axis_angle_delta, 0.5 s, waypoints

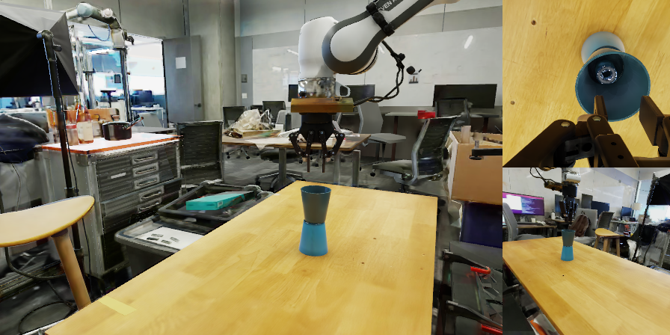R 522 40 227, -1 -1 -100, 94 33 -1, 33. Camera 246 815 406, 51 -84 -21, -86 -51 -2

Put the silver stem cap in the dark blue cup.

position: -6.1 -0.5 4.1; rotation: -0.32 -0.92 -0.21 0.3; gripper: 8.7
